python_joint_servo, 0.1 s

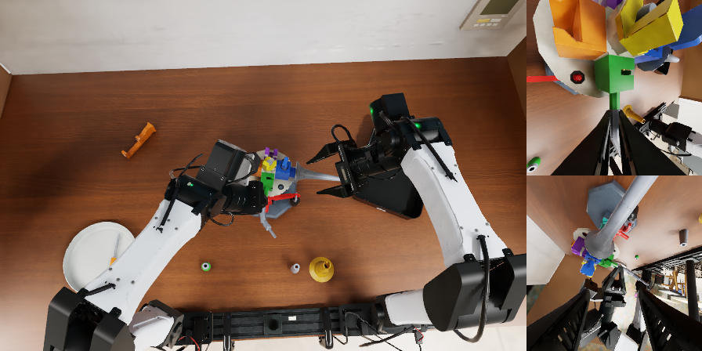R joints 5 92 80 -72 -48 74, 288 -98 228, 1 75 -66, -91 -26 -31, 64. L joints -29 82 61 -41 23 -30, 260 22 160, 15 -56 -82, -15 -83 54, 11. Camera 30 31 903, 37 -2 -93, -5 -100 0
right.servo_j([0.087, 1.601, 1.399, -1.257, -0.832, 1.299])
right.gripper.move(0.064)
left.servo_j([-0.510, 1.439, 1.056, -0.717, 0.407, -0.515])
left.gripper.move(0.011)

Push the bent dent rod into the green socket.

left.servo_j([-0.413, 1.385, 0.922, -0.587, 0.628, -0.515])
left.gripper.move(0.000)
